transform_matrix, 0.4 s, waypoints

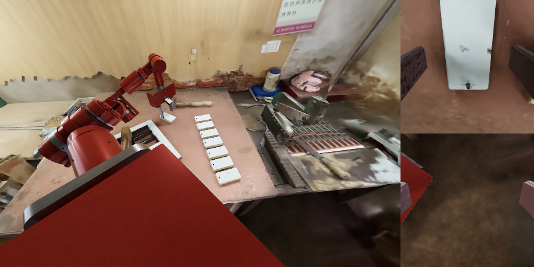R 369 -404 144, 22 4 -97, 61 -79 10, 94. L 398 644 51, 1 0 -100, -97 -22 -1, 73. Base. Head 46 47. Camera 95 42 559, 48 48 -74, 71 -70 1
right matrix: 0.762 0.609 0.220 0.369 0.616 -0.786 0.044 -0.404 0.199 0.102 -0.975 0.144; gripper: 0.094
left matrix: 0.223 -0.975 0.006 0.398 -0.975 -0.223 0.003 0.644 -0.002 -0.006 -1.000 0.051; gripper: 0.073
base: 0.000 0.000 0.000
head: 0.798 0.820

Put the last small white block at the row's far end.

right matrix: 0.763 0.608 0.219 0.369 0.616 -0.787 0.042 -0.403 0.198 0.103 -0.975 0.145
left matrix: 0.219 -0.976 0.001 0.397 -0.976 -0.219 0.011 0.646 -0.010 -0.004 -1.000 0.019; gripper: 0.068
base: 0.000 0.000 0.001
head: 0.796 0.817
